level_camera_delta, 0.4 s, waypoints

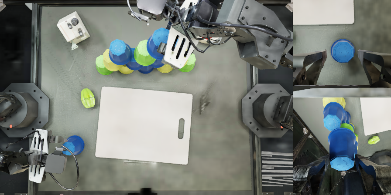R 48 513 168, -37 91 16, -38 0 -92, 50. L -274 736 -136, 40 91 -5, -11 -1 -99, 54. Camera 850, 1 100 5, 100 -1 0

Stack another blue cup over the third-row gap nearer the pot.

R495508510499501500486 L498508497501501500501
